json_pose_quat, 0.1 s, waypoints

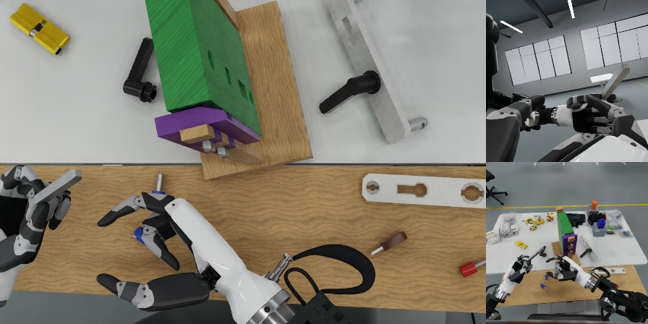R 253 87 302, -17 93 32, 95 24 -21, 47, tips -3 102 205, -4 169 213, -13 120 143, -34 125 144, -52 130 146. L 293 173 279, 37 -78 50, 93 32 -19, 9, tips 11 120 203, 12 151 207, 20 119 144, 41 125 145, 59 131 146. Camera 317 -162 859, 6 22 -97, 12 -97 -21
{"right": {"position": [0.253, 0.087, 0.302], "rotation": [0.677, -0.422, -0.403, -0.448], "gripper": 0.047, "thumb": [-0.003, 0.102, 0.205], "index": [-0.004, 0.169, 0.213], "middle": [-0.013, 0.120, 0.143], "ring": [-0.034, 0.125, 0.144], "little": [-0.052, 0.130, 0.146]}, "left": {"position": [0.293, 0.173, 0.279], "rotation": [0.676, 0.218, 0.452, -0.540], "gripper": 0.009, "thumb": [0.011, 0.120, 0.203], "index": [0.012, 0.151, 0.207], "middle": [0.020, 0.119, 0.144], "ring": [0.041, 0.125, 0.145], "little": [0.059, 0.131, 0.146]}}

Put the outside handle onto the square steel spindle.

{"right": {"position": [0.245, 0.031, 0.284], "rotation": [0.716, -0.417, -0.345, -0.442], "gripper": 0.055, "thumb": [-0.003, 0.103, 0.205], "index": [-0.004, 0.168, 0.213]}, "left": {"position": [0.319, 0.168, 0.265], "rotation": [0.648, 0.279, 0.493, -0.509], "gripper": 0.000, "thumb": [0.011, 0.120, 0.204], "index": [0.012, 0.152, 0.207]}}
